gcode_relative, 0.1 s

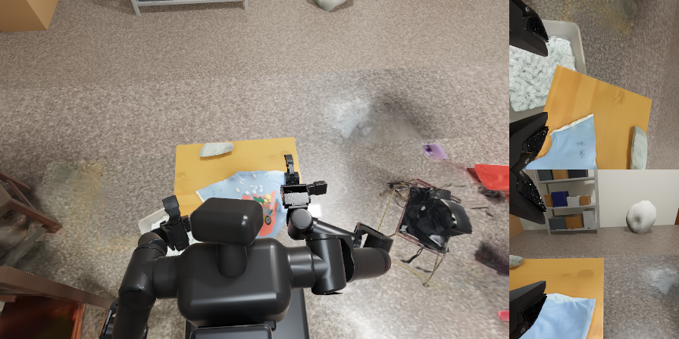R 499 -212 153, 88 0 -48, -48 0 -88, 82. L 314 240 99, 57 18 -80, 29 -96 0, 82. Camera -148 -49 1318, 48 -2 -88, -6 -100 -1

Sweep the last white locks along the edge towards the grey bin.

M2
